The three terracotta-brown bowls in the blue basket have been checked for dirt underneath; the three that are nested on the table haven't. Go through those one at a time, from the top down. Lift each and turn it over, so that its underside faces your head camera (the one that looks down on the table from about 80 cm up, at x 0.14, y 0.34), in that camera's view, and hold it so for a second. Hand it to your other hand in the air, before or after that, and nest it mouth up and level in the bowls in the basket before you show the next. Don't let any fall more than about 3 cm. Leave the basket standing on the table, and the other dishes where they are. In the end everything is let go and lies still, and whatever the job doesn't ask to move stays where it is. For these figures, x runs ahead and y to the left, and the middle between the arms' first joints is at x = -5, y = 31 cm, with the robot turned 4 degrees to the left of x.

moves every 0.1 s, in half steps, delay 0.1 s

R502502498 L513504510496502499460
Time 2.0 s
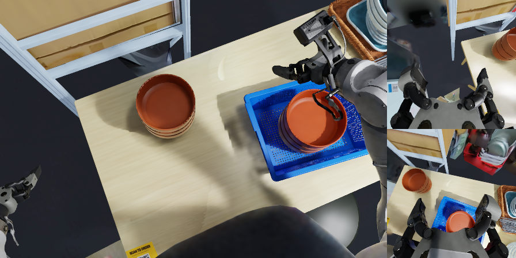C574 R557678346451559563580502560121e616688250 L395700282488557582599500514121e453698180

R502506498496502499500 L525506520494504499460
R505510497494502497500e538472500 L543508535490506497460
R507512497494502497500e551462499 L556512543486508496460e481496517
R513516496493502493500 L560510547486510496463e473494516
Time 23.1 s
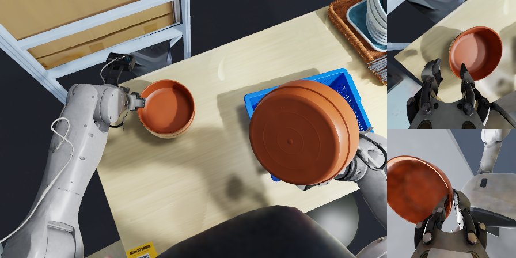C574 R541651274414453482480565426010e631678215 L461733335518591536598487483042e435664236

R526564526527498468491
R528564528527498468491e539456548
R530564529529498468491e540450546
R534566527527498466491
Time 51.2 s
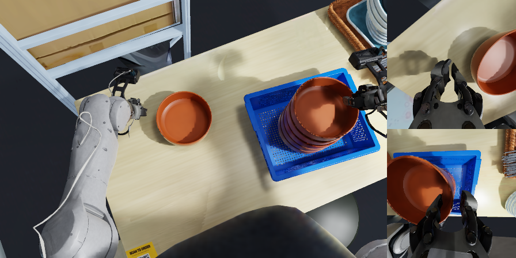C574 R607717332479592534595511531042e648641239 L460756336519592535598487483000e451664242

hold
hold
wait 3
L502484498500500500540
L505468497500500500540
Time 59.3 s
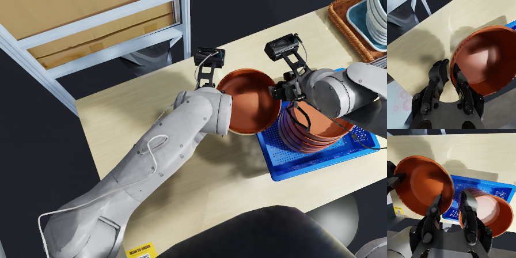C574 R554703334471588538589510544042e637631269 L516709330515588546599490487009e453662244

R495520503
R497518504
R499516504
R497514504
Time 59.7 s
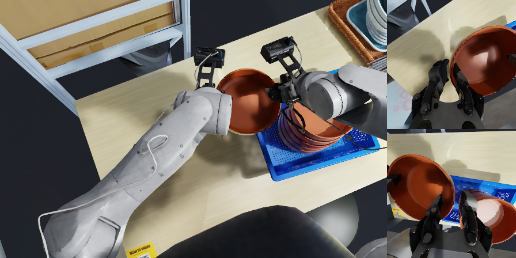C574 R553706335471588538589510544042e636630271 L516709330515588546599490487009e453662244

R497512504
R499512504
R500510502
R500504502498500500460
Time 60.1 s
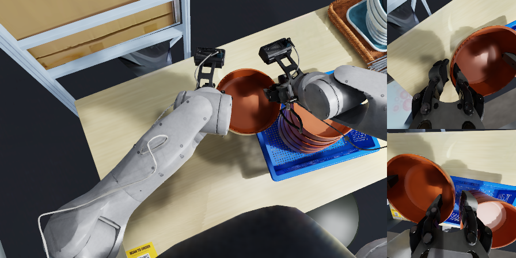C574 R553709335472588538589510544042e635630272 L516709330515588546599490487009e453662244

R502500502498500500460
R502498502500502500471
R496498499500500500490
R496498497500498500490
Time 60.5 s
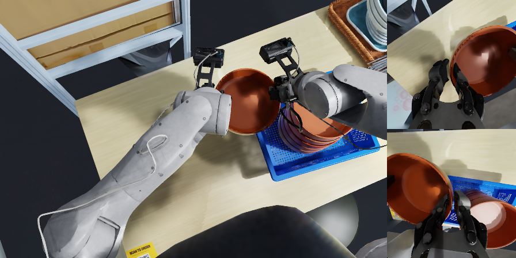C574 R553709336473588538590510543011e635630272 L516709330515588546599490487009e452662244

R496498499500498502490
R496498497
R496498497
R496498497
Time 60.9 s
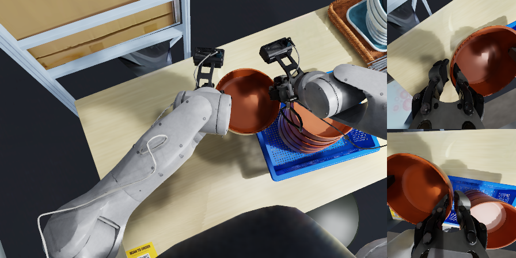C574 R553709336472588538590510543011e635630272 L516709330515588546599490487009e452662244

R496498497
R496498497 L504498501502500500534
R496498497 L504498501502500500534
L502492498500500500528
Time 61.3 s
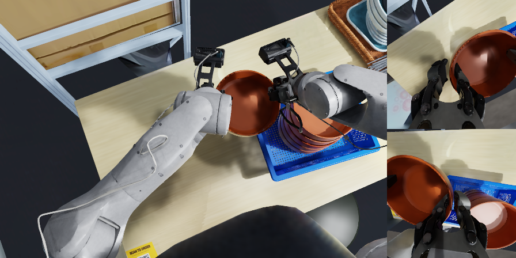C574 R553709335471588537589511544011e635630272 L516709330515587547599490487024e452662244

R503498507 L496488497500500500510
R503498505 L490460497
R503500505 L483438493
L484448500
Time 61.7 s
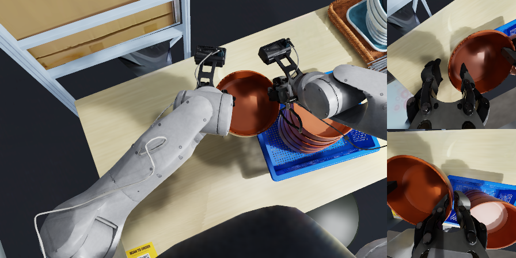C574 R552709335471588537589511544011e635630272 L516704329515587546599490487042e451660244

R500500498498500502490 L464468501
R496500489495500505490 L438478497
R496500487493502505490 L431478500e445478492
R493500479488502510490 L432484498e443480488
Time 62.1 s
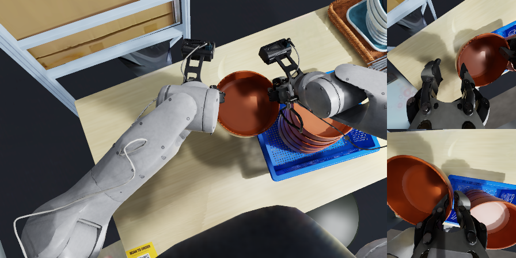C574 R552709334470588536589513543011e635631271 L508697329515587546599490487042e444657244

R490500470484500516490 L423490499
R493500469481500517490 L422496497
R491498468481502517490 L424498495
R489498466481502517490 L424502493
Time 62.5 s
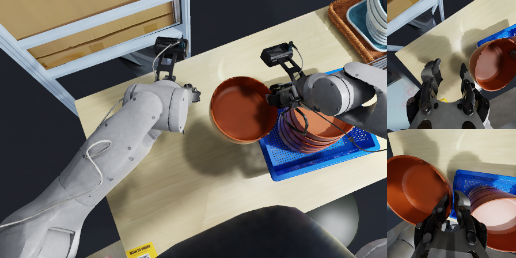C574 R550709329460588526587527541011e637632269 L494695328515587547599490487042e433655240

R489498464481502517490 L424502493e449486474
R488494458477502521490 L434502494e455482477
R485490451472502526490 L440500497
R483486449470502528490 L466500497
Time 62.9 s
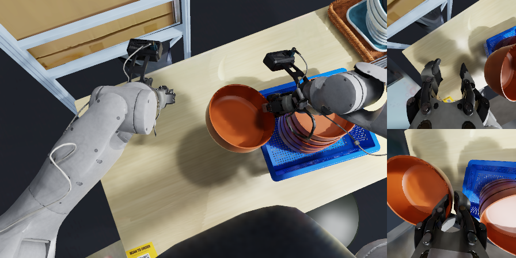C574 R546707320447584513582546535011e639633266 L481695327515587547599490487042e425653236

R483484449470502526490 L486500500
R483480449470502526490
R485478449470500528490 Le493484503
R485478449470502528490 Le492480503
